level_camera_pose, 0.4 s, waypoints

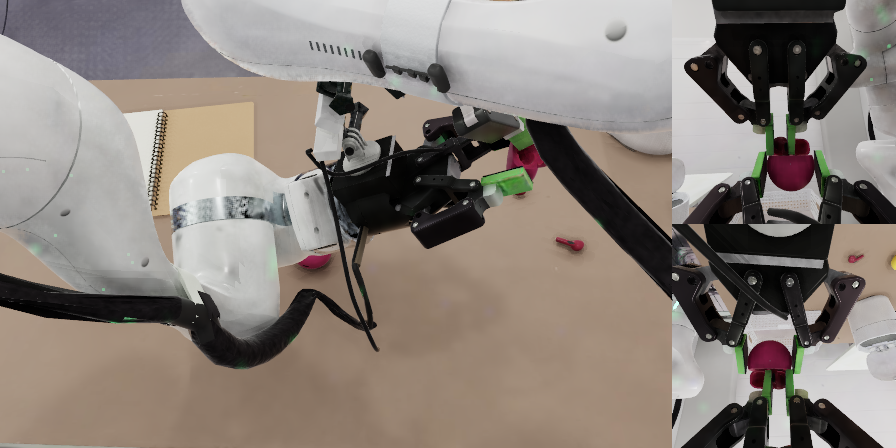R 126 408 417, 63 78 -6, 8 1 100, 16. L 126 434 407, 86 -48 -15, -17 0 -99, 49. Camera 694, -6 78 62, 100 8 0
R532602354563578494508501600016 L532609352586452485483500401049

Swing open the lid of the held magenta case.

R531602354563578494509500600029 L531609352587452485483500401009
